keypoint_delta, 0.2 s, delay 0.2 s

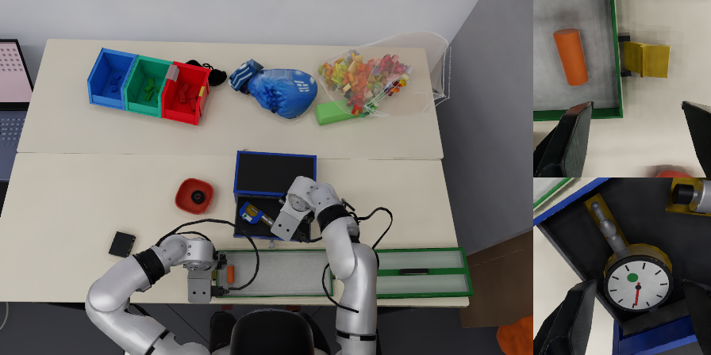R 89 932 282, 0 100 3, -85 -2 53, 53. L -118 956 164, 2 100 4, -100 2 5, 55. Camera 1018, 2 93 37, 100 -2 0

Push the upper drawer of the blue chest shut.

R488477474508501525494496517 L442502512494499510503502501
